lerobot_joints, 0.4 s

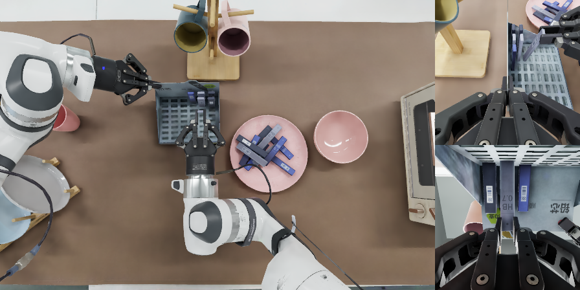R joints 40 30 9 -112 -124 114 -34, 609 41 109, 100 0 -7, 0 100 -1, 18. L joints -1 29 -12 -91 -52 116 108, 683 157 132, 1 -77 -63, -100 -1 0, 3. Camera 439 -1 854, 12 0 -99, -1 -100 0
{"right_j1.pos": 40.0, "right_j2.pos": 30.0, "right_j3.pos": 8.5, "right_j4.pos": -112.1, "right_j5.pos": -124.4, "right_j6.pos": 114.5, "right_j7.pos": -33.7, "right_grip.pos": 20, "left_j1.pos": -1.1, "left_j2.pos": 29.4, "left_j3.pos": -12.1, "left_j4.pos": -91.0, "left_j5.pos": -51.9, "left_j6.pos": 116.5, "left_j7.pos": 107.8, "left_grip.pos": 4}

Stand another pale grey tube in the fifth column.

{"right_j1.pos": 39.1, "right_j2.pos": 30.0, "right_j3.pos": 8.5, "right_j4.pos": -111.8, "right_j5.pos": -125.4, "right_j6.pos": 116.5, "right_j7.pos": -33.5, "right_grip.pos": 0, "left_j1.pos": -1.2, "left_j2.pos": 29.8, "left_j3.pos": -11.9, "left_j4.pos": -90.7, "left_j5.pos": -51.1, "left_j6.pos": 116.0, "left_j7.pos": 107.5, "left_grip.pos": 0}
